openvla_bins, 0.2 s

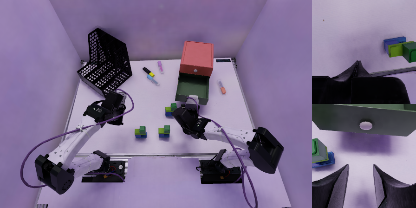R 182 43 954, 17 -54 83, 99 8 -15, 41. L -188 87 892, 10 5 99, 98 15 -11, 0. Camera 952, -2 -52 -86

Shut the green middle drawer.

134 118 139 131 128 128 122 128 128 128 128 128 128 0
